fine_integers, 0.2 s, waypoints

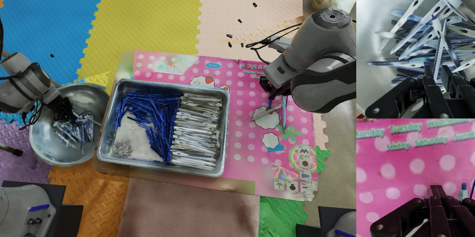R 425 -270 281, 0 0 -100, -21 -98 0, 4. L 368 535 63, -29 -27 -92, 92 16 -34, 21. Camera 51 -8 984, 36 7 -93, 8 -100 -5
42516,-27015,28094,-31235,3359,-15,442,36767,53482,6270,-18944,-23521,6267,2086

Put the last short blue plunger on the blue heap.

42314,-27215,30046,-31249,3368,-3,36,36729,53480,7943,-18952,-23513,6265,2062
